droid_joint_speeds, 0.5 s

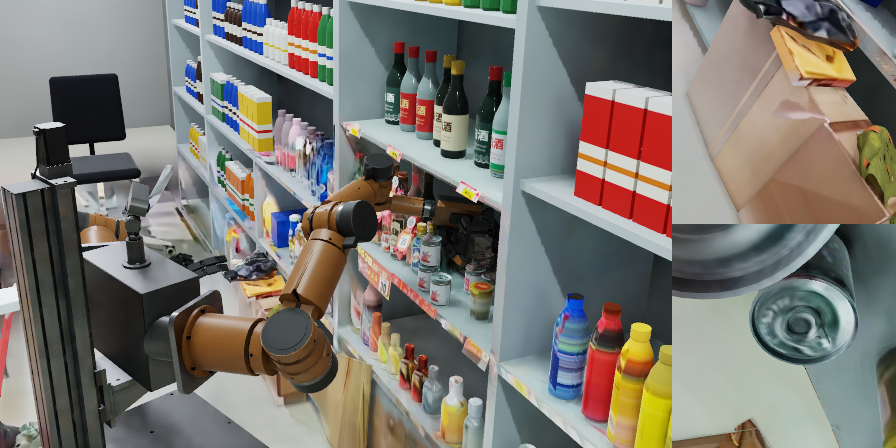R joints 37 85 73 27 -61 63 34, 744 -518 95, -32 -34 -88, -22 93 -28, 71, tips -95 -70 152, -118 -142 154, -94 -162 152, -38 -90 42, -19 -109 34. L joints -73 -99 -158 77 -140 -107 -27, 548 515 -279, 80 1 -60, 60 -1 80, 151, tips -95 46 167, -184 208 115, -160 232 111, -37 91 43, -19 109 35. Torso joints 167. Base. Head -30 19. Camera -810 -1672 893, 63 69 -34, 74 -67 0

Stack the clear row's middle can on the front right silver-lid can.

[0.00, 0.01, -0.01, 0.05, -0.01, -0.02, 0.05, 0.53, 0.000, 0.000, 0.000, 0.000, 0.000, 0.000, 0.000, 0.000, 0.000, 0.000, 0.000, 0.000, 0.000, 0.000, 0.000, 0.00, 0.00, 0.00, 0.00, 0.00, 0.00, 0.00, 0.00, 0.000, 0.000, 0.000, 0.000, 0.000, 0.000, 0.000, 0.000, 0.000, 0.000, 0.000, 0.000, 0.000, 0.000, 0.000, 0.000, 0.000, 0.000, 0.000, 0.00, 0.00]
